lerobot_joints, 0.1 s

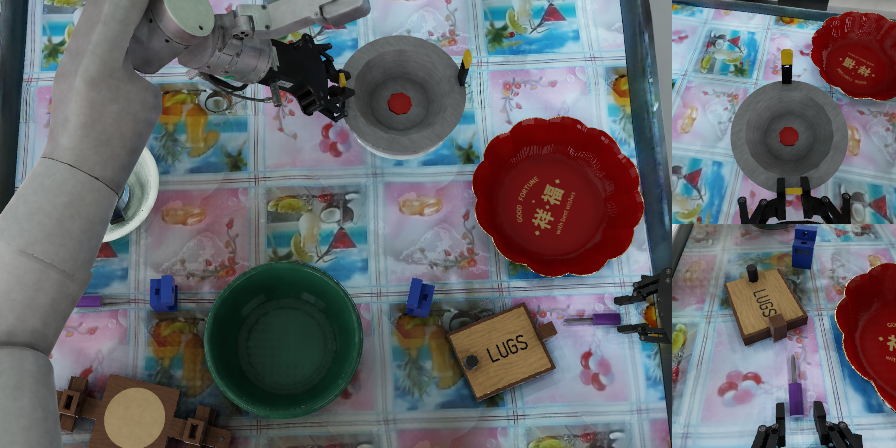R joints 77 66 -127 -64 60 -40 62, 342 -333 28, 0 79 -62, 100 1 0, 27. L joints -73 15 65 -43 -21 26 -67, 593 4 143, 12 -66 -74, -98 -18 0, 14. Camera 130 21 1089, 30 -1 -95, -3 -100 0
{"right_j1.pos": 77.1, "right_j2.pos": 65.5, "right_j3.pos": -127.4, "right_j4.pos": -63.9, "right_j5.pos": 60.0, "right_j6.pos": -40.2, "right_j7.pos": 62.5, "right_grip.pos": 38, "left_j1.pos": -73.3, "left_j2.pos": 14.8, "left_j3.pos": 65.4, "left_j4.pos": -42.5, "left_j5.pos": -21.4, "left_j6.pos": 26.0, "left_j7.pos": -66.7, "left_grip.pos": 20}

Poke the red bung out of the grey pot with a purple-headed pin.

{"right_j1.pos": 76.3, "right_j2.pos": 64.5, "right_j3.pos": -127.6, "right_j4.pos": -64.7, "right_j5.pos": 59.1, "right_j6.pos": -40.0, "right_j7.pos": 60.3, "right_grip.pos": 39, "left_j1.pos": -73.0, "left_j2.pos": 14.6, "left_j3.pos": 65.0, "left_j4.pos": -42.4, "left_j5.pos": -21.6, "left_j6.pos": 25.3, "left_j7.pos": -66.3, "left_grip.pos": 0}
